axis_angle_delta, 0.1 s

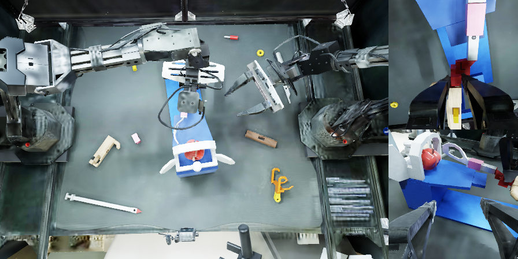R 43 -138 155, -42 88 -20, 89 44 7, 58. L 97 -27 158, -1 -1 -100, 10 99 -1, 14. Camera -198 -18 812, 25 -1 -97, -2 -100 1

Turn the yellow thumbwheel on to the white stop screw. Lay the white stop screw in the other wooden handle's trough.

right position: -0.1 0.0 -1.0; rotation: -0.69 0.72 0.02 2.4; gripper: 6.0
left position: -0.3 0.1 0.0; rotation: 0.02 0.11 0.99 0.6; gripper: 0.0
